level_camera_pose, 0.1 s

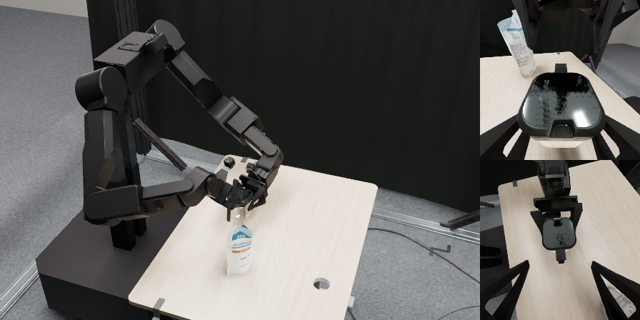R -41 1073 1360, 41 77 49, 77 0 -64, 99. L 1 1146 1418, -54 26 -80, -83 -1 56, 73. Camera 1214, 0 56 83, 100 0 0
R490768590541577549577500436099 L500786605446526420417499556073

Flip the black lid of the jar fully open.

R490768590538578549579500438099 L500786603444527422419500558033
